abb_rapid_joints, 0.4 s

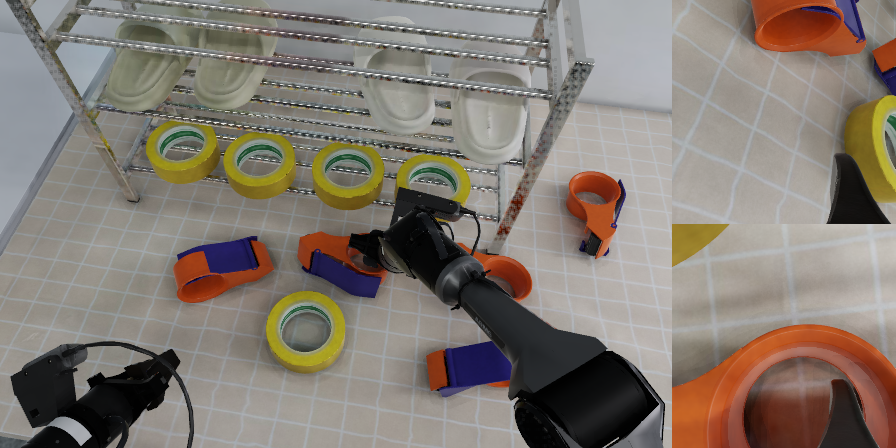R joints 38 126 -97 -17 46 53, 430 -12 46, 40 7 -92, -6 -99 -10, 40. L joints -5 16 -12 -15 34 -29, 172 256 137, 80 -19 -57, 24 -77 59, 34. Camera 13 2 768, 54 10 -84, 18 -98 0
T_ROB_R: MoveAbsJ [37.7,125.7,-97.0,-16.8,46.1,53.3], vmax, fine, tool0;
T_ROB_R: g_MoveTo 40.2;
T_ROB_L: MoveAbsJ [-4.7,16.5,-12.3,-15.1,34.5,-29.0], vmax, fine, tool0;
T_ROB_L: g_MoveTo 34.2;

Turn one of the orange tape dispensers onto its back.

T_ROB_R: MoveAbsJ [37.8,126.6,-95.8,-17.9,43.5,54.0], vmax, fine, tool0;
T_ROB_R: g_MoveTo 0.0;
T_ROB_L: MoveAbsJ [-4.8,31.0,-23.2,-36.4,41.4,-36.3], vmax, fine, tool0;
T_ROB_L: g_MoveTo 33.2;
